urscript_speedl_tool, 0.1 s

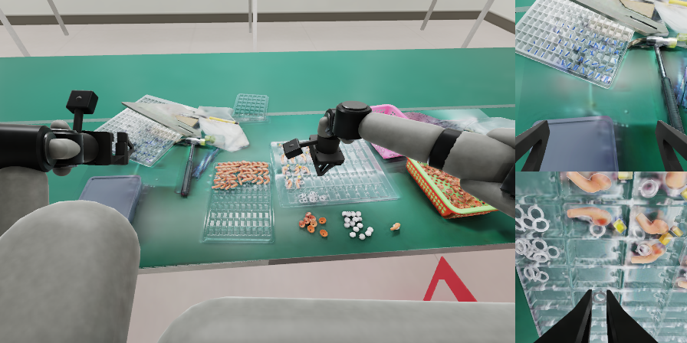R 180 515 484, 1 100 0, -9 0 100, 12. L -333 394 438, 1 66 75, 100 1 -2, 89. Base. Camera 556, 1 73 68, 100 -1 0

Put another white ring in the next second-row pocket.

speedl(in_tool([-0.009, -0.020, 0.059, 0.08, 0.00, 0.03]), a=5) # right
rq_move(231) # right
speedl(in_tool([0.000, 0.000, 0.000, 0.00, 0.00, 0.00]), a=5) # left
rq_move(3) # left
set_base([0.000, 0.000, 0.00])
